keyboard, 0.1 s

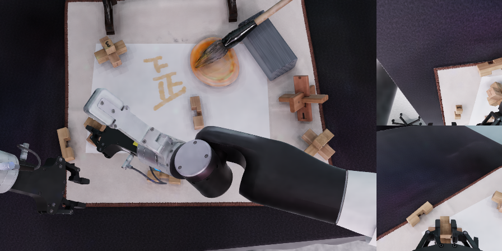R -183 793 260, -75 49 44, 50 0 86, 18. L -201 757 132, 54 84 -5, 9 1 100, 32. Camera 860, -2 95 31, 100 2 0

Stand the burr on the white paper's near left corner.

R> f1 z15
